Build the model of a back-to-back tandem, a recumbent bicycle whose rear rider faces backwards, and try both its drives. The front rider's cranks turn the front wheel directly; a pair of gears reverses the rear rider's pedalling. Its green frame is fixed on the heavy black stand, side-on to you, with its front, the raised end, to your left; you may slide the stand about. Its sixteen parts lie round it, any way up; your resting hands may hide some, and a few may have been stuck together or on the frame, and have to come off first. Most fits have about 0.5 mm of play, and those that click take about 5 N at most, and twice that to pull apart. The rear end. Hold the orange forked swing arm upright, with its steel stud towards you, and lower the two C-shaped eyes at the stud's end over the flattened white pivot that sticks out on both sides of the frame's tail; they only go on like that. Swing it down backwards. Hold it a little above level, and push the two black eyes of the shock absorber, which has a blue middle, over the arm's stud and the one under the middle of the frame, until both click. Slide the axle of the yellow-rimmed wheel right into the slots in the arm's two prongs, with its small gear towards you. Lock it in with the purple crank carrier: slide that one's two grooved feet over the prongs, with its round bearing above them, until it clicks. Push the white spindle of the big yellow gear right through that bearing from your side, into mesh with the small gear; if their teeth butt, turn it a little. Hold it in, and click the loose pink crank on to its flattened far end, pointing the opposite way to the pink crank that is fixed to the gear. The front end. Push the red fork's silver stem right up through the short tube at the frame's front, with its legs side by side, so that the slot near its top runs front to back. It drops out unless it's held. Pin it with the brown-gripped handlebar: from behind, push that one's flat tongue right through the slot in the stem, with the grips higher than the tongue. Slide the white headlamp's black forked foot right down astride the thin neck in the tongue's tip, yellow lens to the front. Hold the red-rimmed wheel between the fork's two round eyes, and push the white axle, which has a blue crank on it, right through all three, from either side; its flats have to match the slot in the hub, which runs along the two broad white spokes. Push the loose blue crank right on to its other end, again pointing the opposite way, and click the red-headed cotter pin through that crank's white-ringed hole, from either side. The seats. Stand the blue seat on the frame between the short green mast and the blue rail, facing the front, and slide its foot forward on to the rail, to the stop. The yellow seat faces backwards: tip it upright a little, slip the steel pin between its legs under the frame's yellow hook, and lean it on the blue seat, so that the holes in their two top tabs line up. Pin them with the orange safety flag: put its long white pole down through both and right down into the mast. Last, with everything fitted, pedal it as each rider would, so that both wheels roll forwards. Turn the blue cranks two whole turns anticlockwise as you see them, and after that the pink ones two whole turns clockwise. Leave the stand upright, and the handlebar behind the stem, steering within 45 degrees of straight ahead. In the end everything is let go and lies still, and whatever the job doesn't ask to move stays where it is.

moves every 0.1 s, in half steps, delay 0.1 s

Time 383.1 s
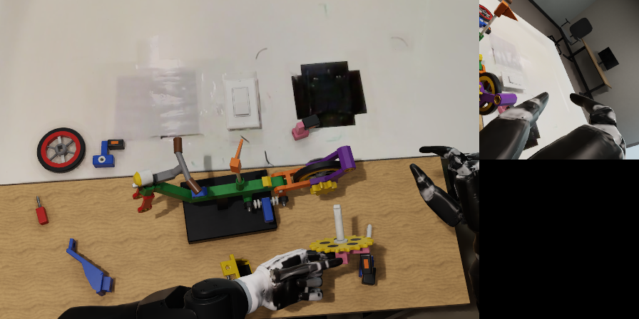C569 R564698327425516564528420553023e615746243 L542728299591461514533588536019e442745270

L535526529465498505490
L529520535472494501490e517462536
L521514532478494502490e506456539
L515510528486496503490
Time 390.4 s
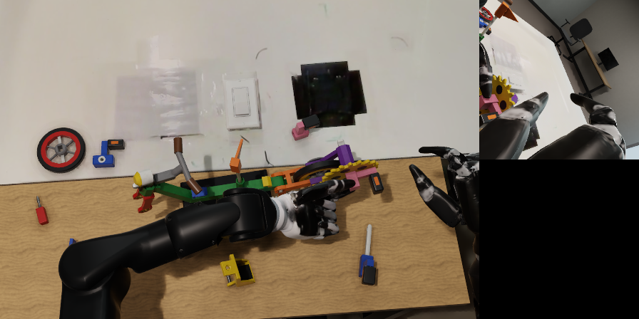C569 R564698327424515563528420553023e609750245 L549736330592480534521598501019e449716290

R447522525484474495500 L498496496500498498529
R443522525482476500500 L500500498500500498529
R454516518488482503500 L502500498500502498517
R451518513484488504500 L502500498500502500505
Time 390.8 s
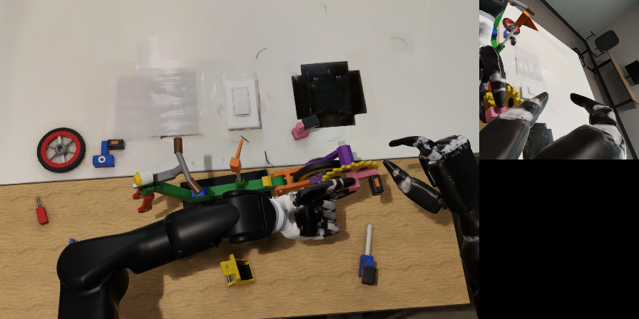C569 R555703331415524548516426565023e609748252 L548735330591479535522598501035e448716290

R439524512477488506500
R445520507481490506500
R447512505478492504500
R443514505468494499500e464500543
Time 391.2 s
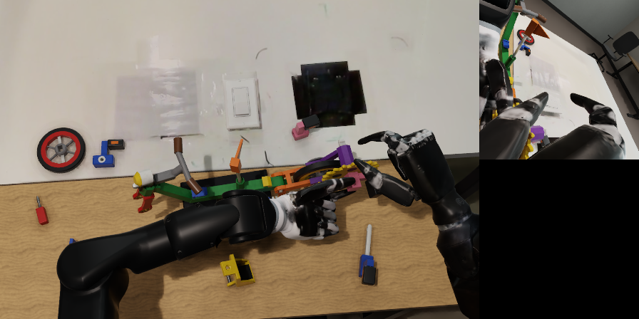C569 R545709335412528538514439578023e601750259 L548735330591479535522598501035e447716289

R446500501468496495500e408520558 L477506488
R454488500470498495500 L452512479
R456474500474502504500 L432508474508502501500
R446468499475502510500e320494574 L426502471516502503500
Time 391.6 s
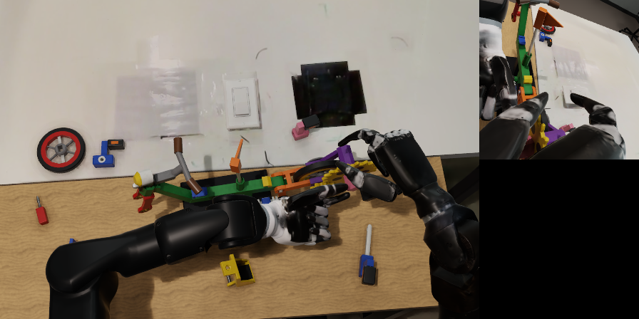C569 R539713336416546530511461591023e584752268 L542735327592478533522597503036e441717288

R450468497485498509500 L442500474514502503500
R452476501497496508500 L444494475516502500500
R478490504 L463496485510500499500e459486492
R490498501 L480502494e480484498
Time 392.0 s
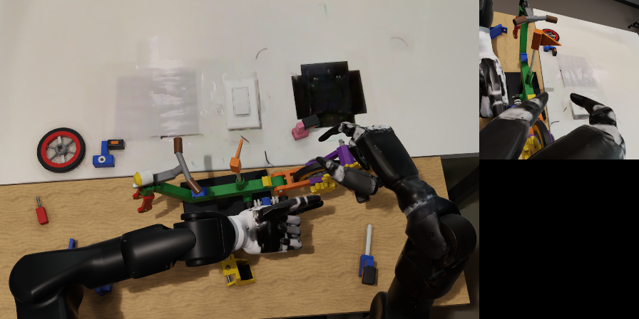C569 R531710336415545527512466593023e565751276 L531734322592474529522597513036e431718285

L496504498
hold
hold
hold
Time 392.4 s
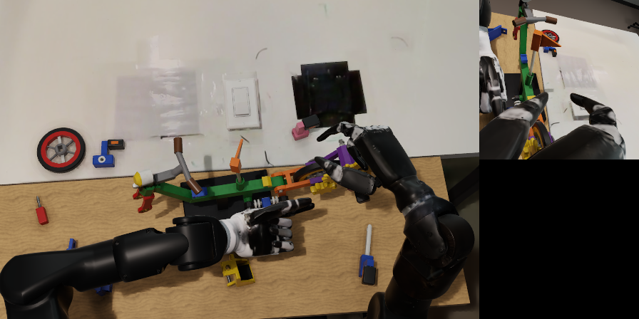C569 R531710336414544527512467594023e565751275 L530735322592476530521597513036e428717285

hold
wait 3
R494512520499490490500 L479486488514502497500
R488524543498480480500 L458472478529504495500
R491532553496474476500 L438470474535500495500
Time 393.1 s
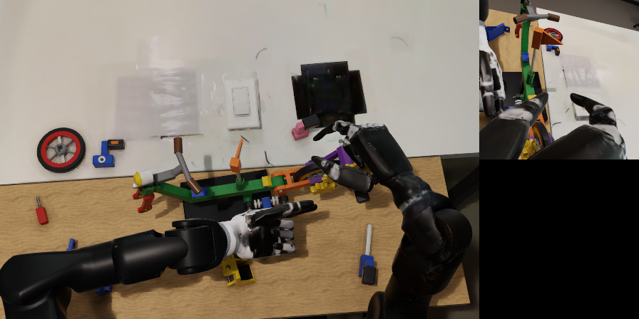C569 R529714339415550519503468595023e566750277 L529730319592470524524594523036e425716283

R499532554496474476500 L430476473532496497500
R502520538498484484500e554466525 L452488479520498498500
R510522539493486487500e562462524 L450490481520498500500
R520538544487482485500 L440482478528496501500
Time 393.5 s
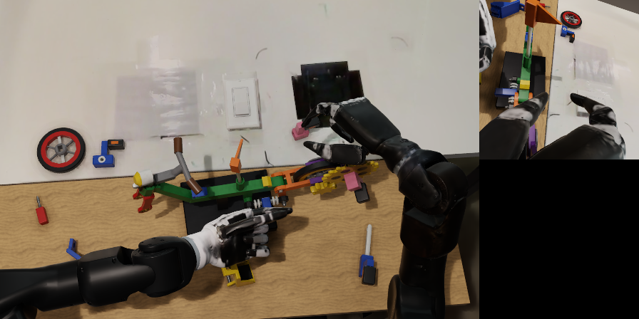C569 R527720347420560504484472595023e573743283 L518725315591464519526587542036e414716277

R524532540489486487500 L448488481520496500500
R510502527486496499500e534462521 L443494485520494502500
R498486518479504508500e528468519 L435488482528492503500
R503486514483506506500 L445494485520494502500
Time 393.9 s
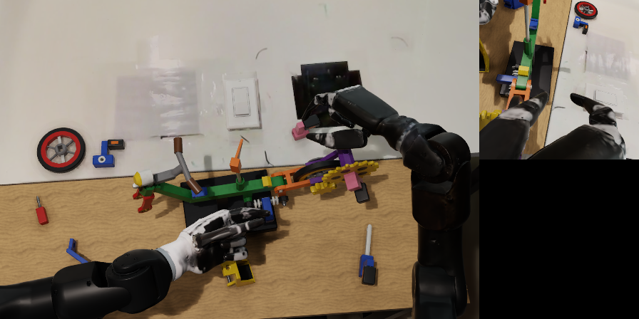C569 R528724352421561492479486597023e579738286 L507721312591461514524577559036e405716270

R488482495487514507500 L441498488520492506500
R468476477485522509500 L431494487527488509500
R468480473491514507500e456522494 L445498491520490506500e460504454
R466488473501512506500 L443504491519490508500e462504450
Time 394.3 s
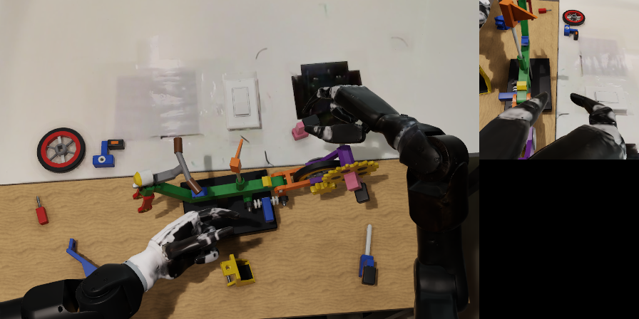C569 R527720352418558497491493599024e578737287 L497719310592462514518568571036e397715263

R479494486503510506500 L462502494516494505500
R475496486501500508500 L482508496
R489502493 L494504501
hold
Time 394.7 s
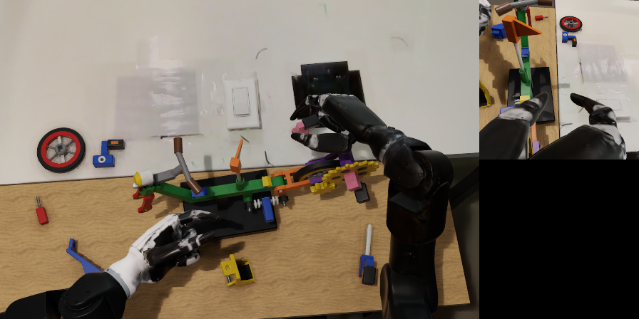C569 R522719349417555501496492600024e568741286 L492720308592464513514563576036e393715258

hold
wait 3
R516508518506496497505
R531516537513494491505
R535530556513492489506
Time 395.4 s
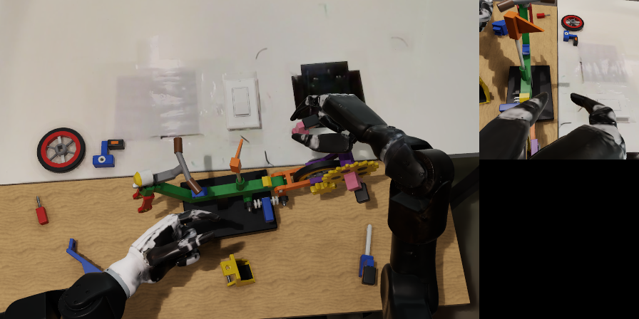C569 R525721352418558501493488599025e570740286 L491719308592464513514563576036e393715258

R528538561513486487505
R521532552509488489500e544466518
R514536545503488484505e542458522
R514552543500486476505
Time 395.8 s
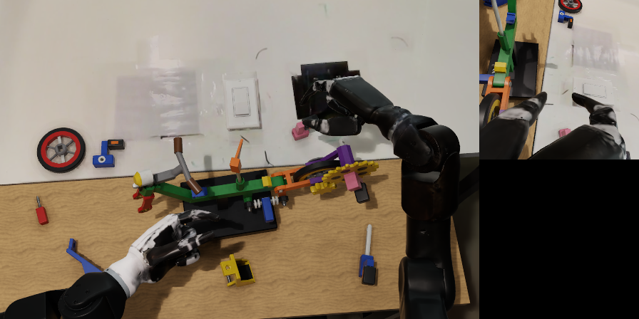C569 R528729360422563499484482597027e575737288 L491719308592464513514563576036e393715258

R511536533498490484500
R517522528496492482506
R527524529494490473505
R537516534495492467500e521422536
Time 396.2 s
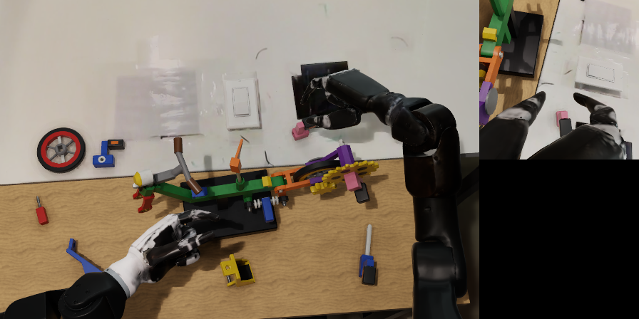C569 R531739366433573490473489596030e578729293 L491719308592464513514563576036e393715258

R543500534497494466500e519412538
R531508533501494470500
R510518527502496478500
R496526518501496484500
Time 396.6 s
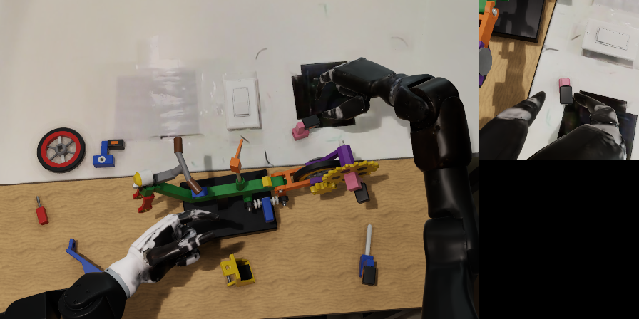C569 R539744372453587485467498595030e579716299 L491719308592464513514563576036e393715258

R489522511501496488500
R489520505499498492500
R487512505501498494500
R490512503
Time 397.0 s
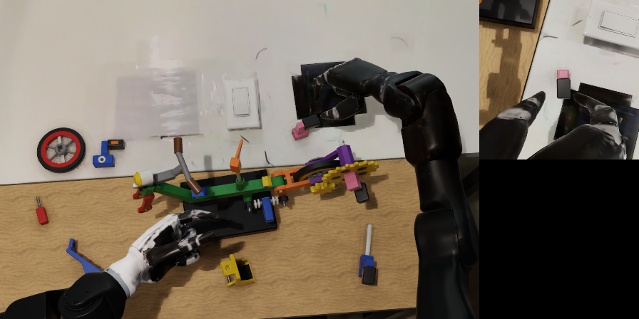C569 R537750373459590484466502594030e576714301 L491719308592464513514563576036e393715258

R492512501500498496500e502490504
R494514501e504488504
R502512504501500494500
R501510506
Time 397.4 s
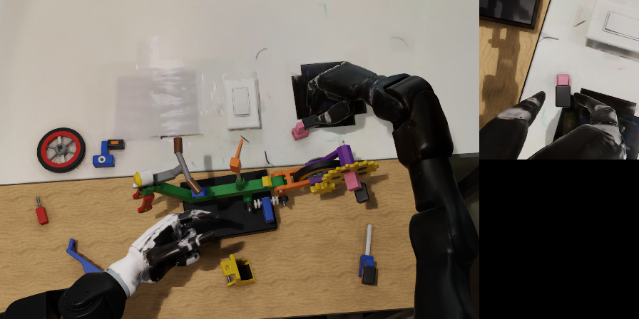C569 R535754372462591482464503593030e575713301 L491719308592464513514563576036e393715258

R499506506500500498500
hold
R496496502
R496494502
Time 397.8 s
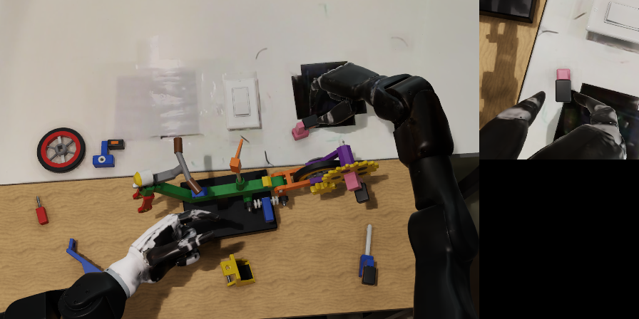C569 R536755373462591482465504594031e575712301 L491719308592464513514563576036e393715258

R498496502
hold
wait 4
Re520480502
Re534454505
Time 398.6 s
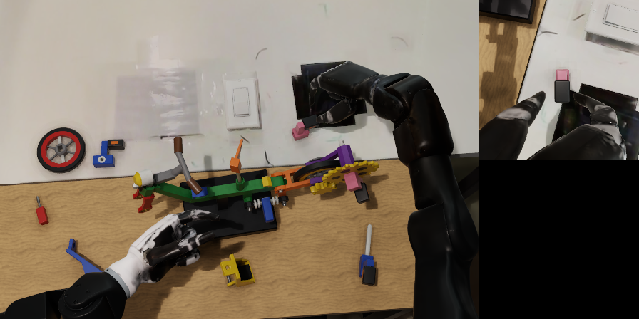C569 R534754372460590482464503593031e575710302 L491719308592464513514563576036e393715258

R518502504501502492500e531434509
R523496510505504494500e523436510
R519490516506506497500
R519490516504506496500
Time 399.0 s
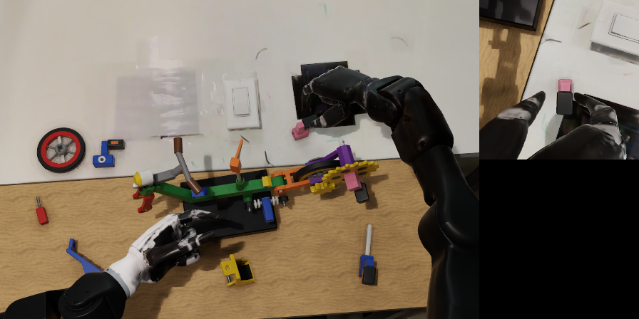C569 R534756371464591480462505592031e578704303 L491719308592464513514563576036e393715258

R511490513504506502500e508478503
R505492511504506504500e508480503
R511492511504504500500
R511490511504506502500
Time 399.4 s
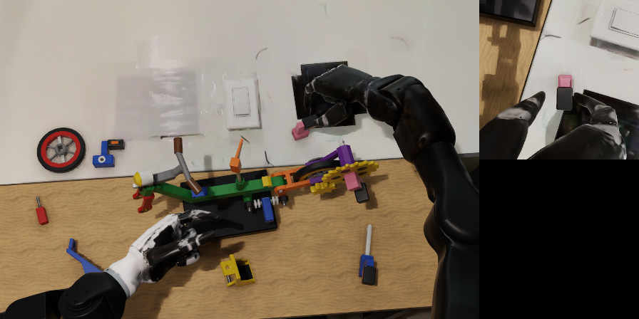C569 R535755371465592481462505592031e578702303 L491719308592464513514563576036e393715258

R505492511504506502500
R507496507
R504498504
hold
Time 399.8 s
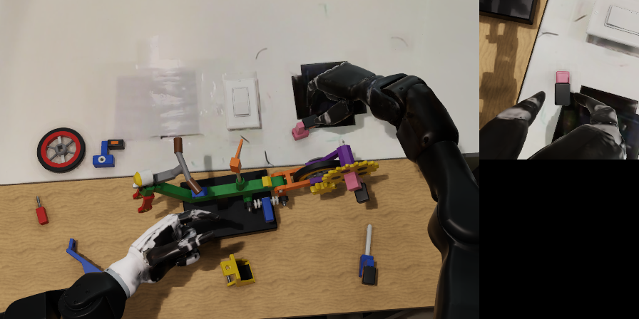C569 R535754372463591483464503593031e579701303 L491719308592464513514563576036e393715258

hold
hold
hold
hold
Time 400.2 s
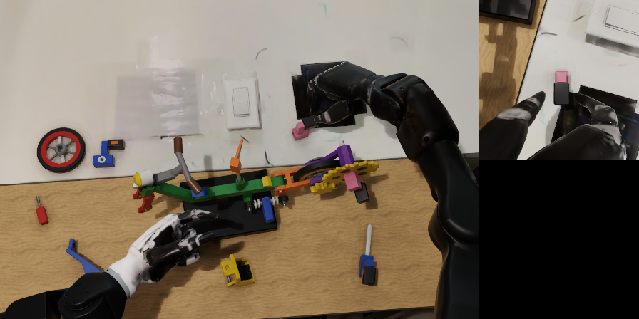C569 R535754373463591483464503593031e579701303 L491719308592464513514563576036e393715258

hold
R492520497
R486538495
R489534493
R489540489
R491540493
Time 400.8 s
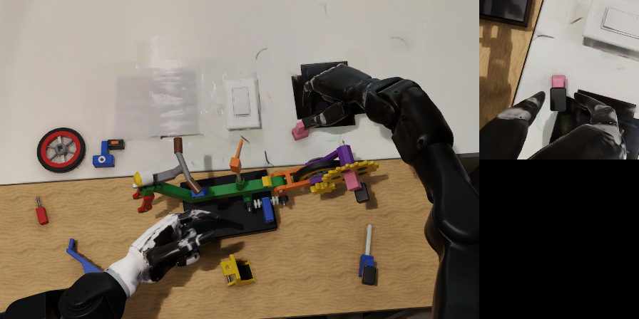C569 R533757373462591485465501594031e578703303 L491719308592464513514563576036e393715258

R489540491
R491528491
R493524491
R495522493
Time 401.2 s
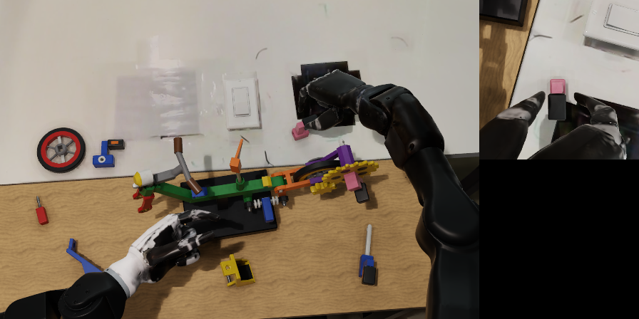C569 R532762373462591484465502594031e576706303 L491719308592464513514563576036e393715258

R495524491
R493524491
R493524491
R495524493
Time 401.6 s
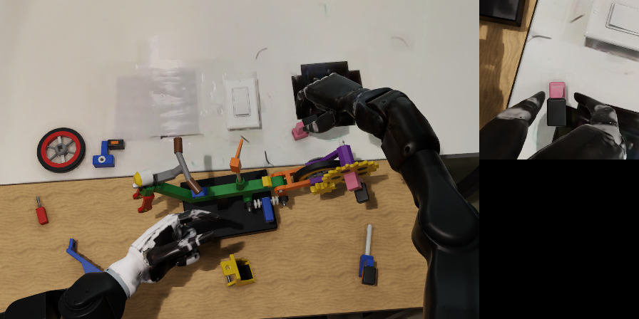C569 R531764372462591485465501594031e574707303 L491719308592464513514563576036e393715258

R497520494
R497514494500500500466
R499510494500498500466
R501510494498498500494
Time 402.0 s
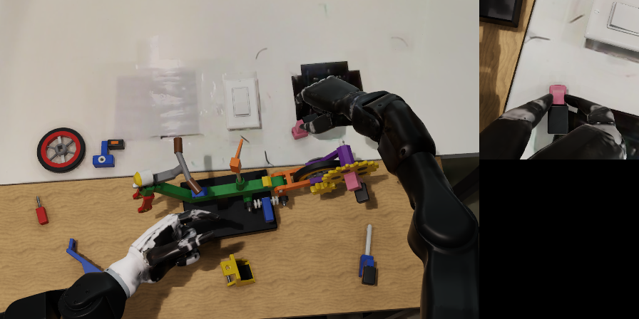C569 R529766372462591485465501594011e573708303 L491719308592464513514563576036e393715258

R501510494498498498495
R503508494498500498495
R501508494498500500495
R502506496
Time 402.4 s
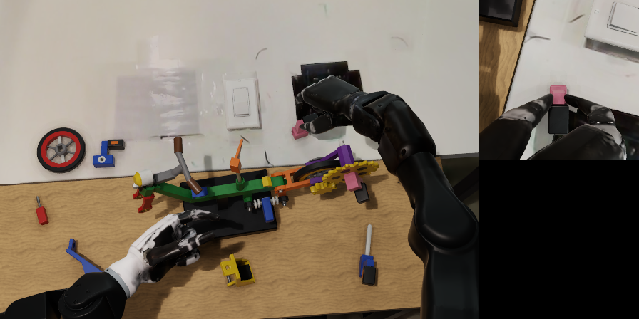C569 R530766372462591485466501594011e574708303 L491719308592464513514563576036e393715258

R502506498
R498504498
R498504498
R498504496
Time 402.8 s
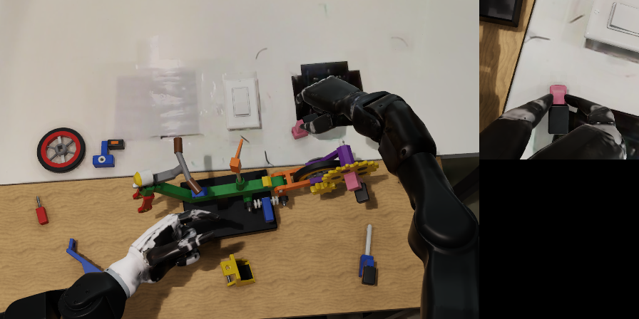C569 R530766372461591485466500594011e574708303 L491719308592464513514563576036e393715258

R500504498
R502504498
R500504498
R498504498
R500504498
R500504498
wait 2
R505476494 L492496495513500509500
R507448491 L485490491527502517500
R507424489500496500495 L481490488531504517500
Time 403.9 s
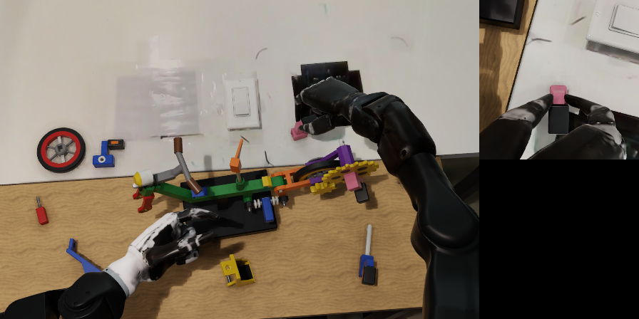C569 R529766370462591483465503594011e576708303 L491718308593466511512558581036e393714257

R508406497504496504495 L481490488531504517500
R503418506506498505495 L489496491519502512500
R492420499505494507495 L493496491515502511500
R483418484501490506495 L495494487517504512500
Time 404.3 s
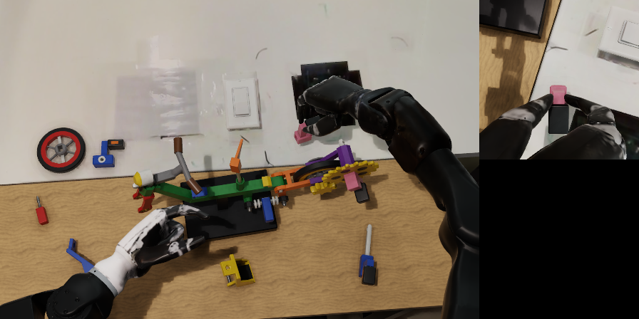C569 R530757366463591480462505592011e584702302 L488716307596474504508543590036e390712254

R476410478501488508495 L491494487521504514500
R486428495505492507495 L495496491513504509500
R487432489506490505495 L497496492511504509500
R483430472502488504495 L497494490519504512500
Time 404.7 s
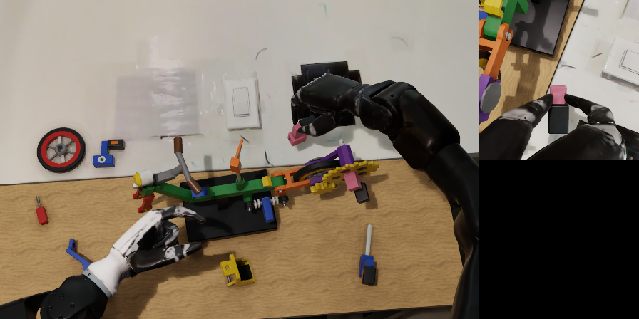C569 R526747361462589475455506589011e587696302 L487716305598481499507533594036e388710253

R473418465504484504495 L495492489521506512500
R485434485506490503495 L497496492511504507500
R484440478506488503495 L497498494513502509500
R481440464504484502495 L497496492519504512500
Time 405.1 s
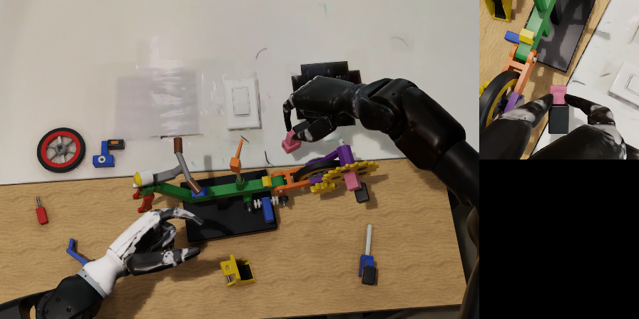C569 R523739354464588470447506584011e590691301 L486714303599487494508522597036e387708252

R476432454504480500495 L497494490521506512500
R484444476506490501495 L499496494513504509500
R484444474508490503495 L499496494511504509500
R482440460506486503495 L499496490519504512500
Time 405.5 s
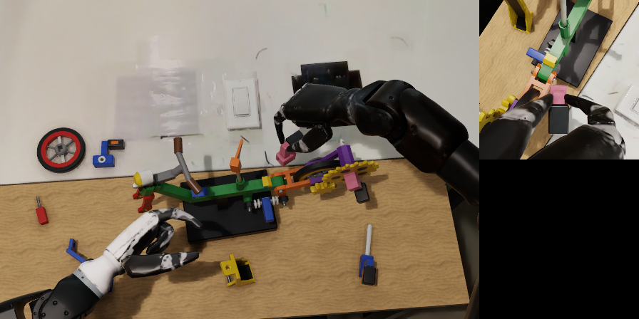C569 R519732345468588466439507579011e592687301 L486713301599495491510511599036e387707251

R477434450506482503495 L499494490521506512500e495498493
R485446472508488503495 L499496494511504507500
R486446473506490503495 L498494496513502507500
R483440462502490504495 L499498492519504512500
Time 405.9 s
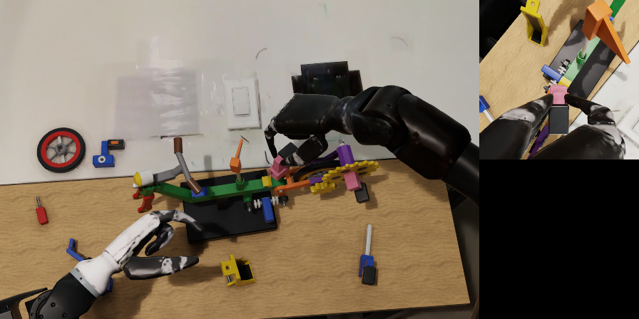C569 R516725336471588463431507572011e594683300 L486712300599505487513498599036e386706251

R478428452503488506495 L499496490521506512500
R486444473506492505495 L501498494511504507500
R485448472502492504495 L500496496513504507500
R480444460497490506495 L503494492519506510500
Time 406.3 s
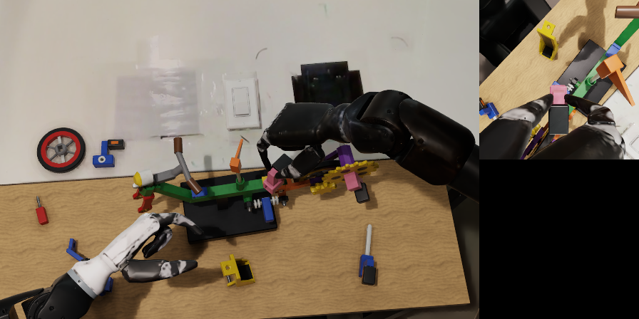C569 R513718329472587460426507567011e595679299 L486713298598512485516489598036e386705250

R475434449497488508495 L501494492521506512500
R483448470501492506495 L500496496513504507500
R479456470499490506495 L500494496513502507505
R470454457493488507495 L503494494519504510505
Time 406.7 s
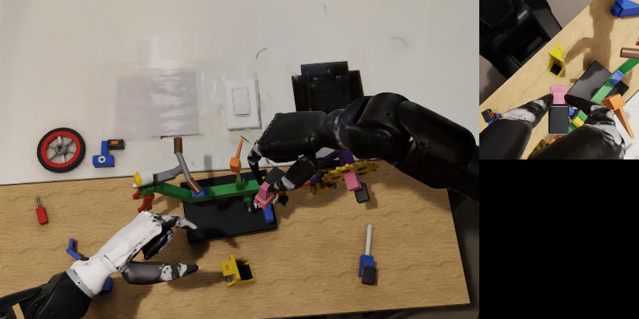C569 R509711320472584454422508562011e594676299 L486712297597521484520478595037e385704251

R463450446491484507495 L503494494523506512500
R473462467497490506495 L500496496513504507500
R467468465495488506495 L500494496517504510500
R460468454487484507495 L503494492527506515500
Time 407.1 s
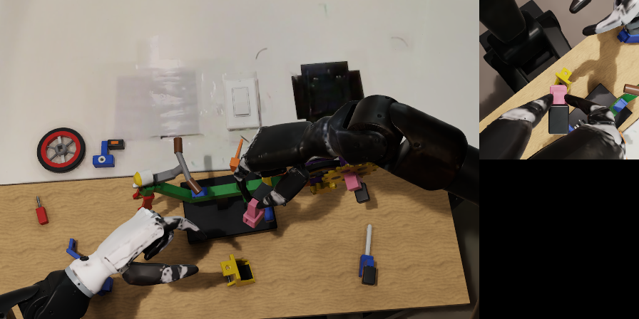C569 R505706312473580446417509556011e592675300 L487711296595528485524468592037e385702251

R467472465493488507495 L503494494519506510500
R481480486502494504495 L504496496521506510500
R494482497 L505494494531506515500
R496482502 L507492495533508517500
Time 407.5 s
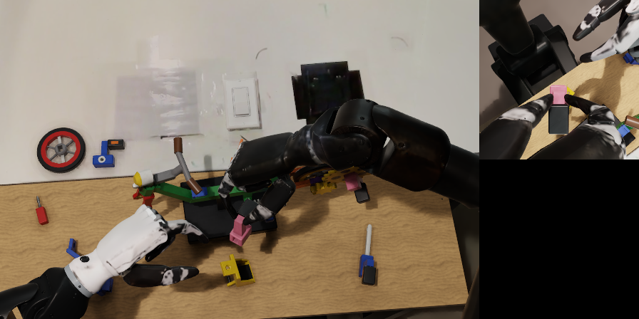C569 R500705306475576440414511549011e588676301 L487710295591539487531455584037e385701251

R496482504 L506492497533508517500
R496482502 L504490498535508517500
R498482502 L504490498535506515500
R498486502 L504490498535506515500e502498504
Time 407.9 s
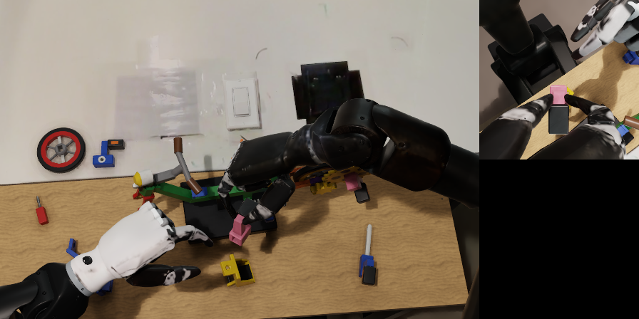C569 R500704306475576440414510549011e588676301 L488709294585552494541440569037e386698253

R498492502 L506490499535506515500
R500496502 L506486501535506513500
L506490499533508513500
L508486501535508513500
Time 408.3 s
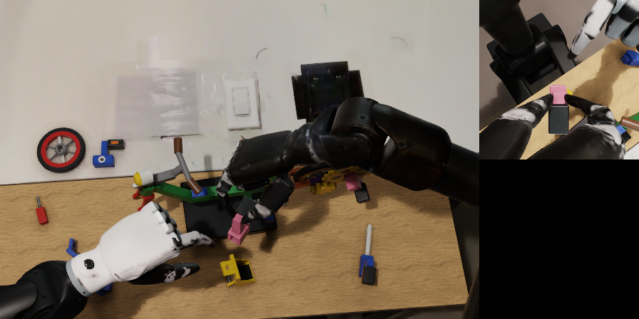C569 R500703306475577441413509549011e588675301 L489708294578562507552430549037e386697254

L508486499535508513500
L506486499535506513500
L506488499537506514500
L506488499537508514500
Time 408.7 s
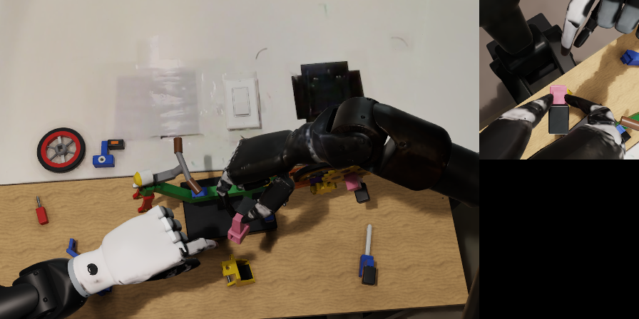C569 R500703306475577441413509549011e588675301 L490706295571567521561426527037e386695255

L506488497535508513500
L506488497535508513500
L506488497535508515500
L507490495535508515500e503500506
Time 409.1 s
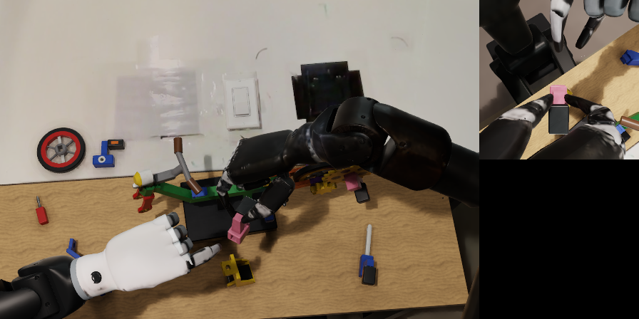C569 R500703307475577441413509549012e588675301 L490705295566567533569428509038e387693256

L507490495535508513500e504504504
L507490493535508513500
L507496493535508515500
L507496493535510515500
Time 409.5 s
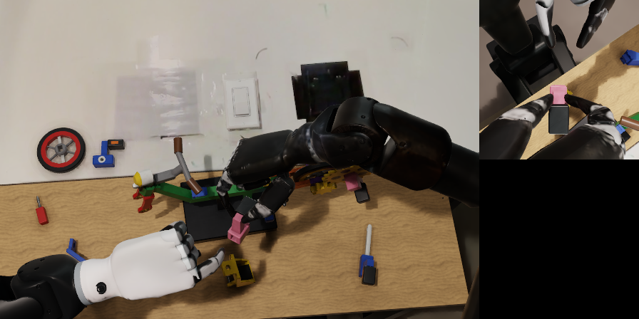C569 R500703307475577441413509549012e588675301 L491703294561564547576437488038e387692256

L505496494533510515500
L505498494533508515500
L507498495535508515500
L507500495535510517500
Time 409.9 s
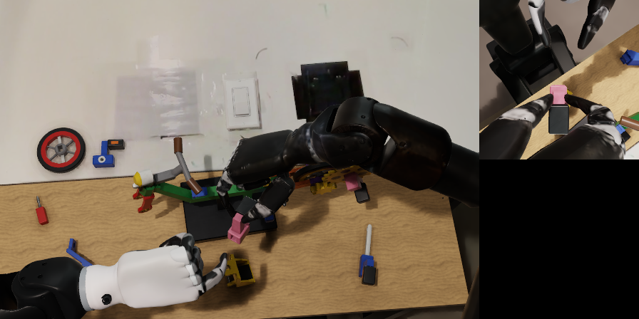C569 R500703307475577441413509549012e588675301 L491704294556558559582451470038e388690257

L506502497532508519500
L508504499532508519500
L510506501532508519500
L512506505527506515500
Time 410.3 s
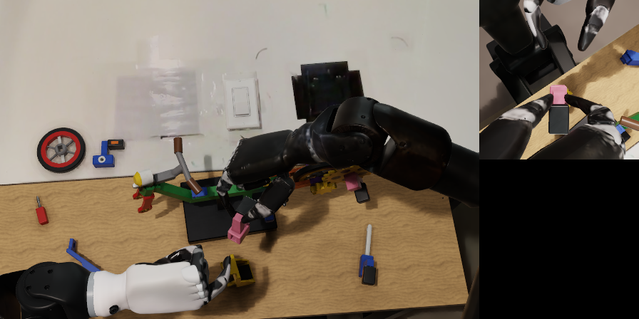C569 R500703306475577441413509549012e588675301 L492704294552549569585472456038e389689259

L514506505521504512500
L514508505519504512500e512476517
L512504503515504509500e511472513
L506500499508502505500
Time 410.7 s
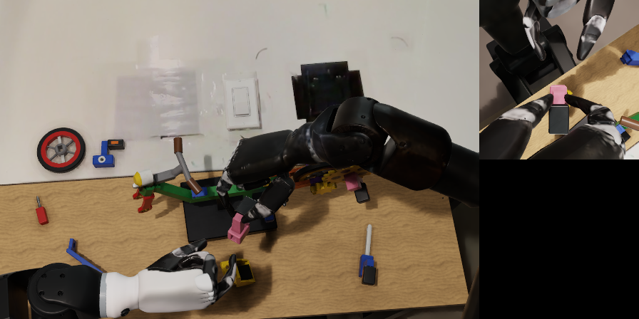C569 R500703306475577441413509549012e588675301 L494706296550543575586487451038e391687262

L504498498
hold
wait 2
L511508507500500498500
L519518514498500496500
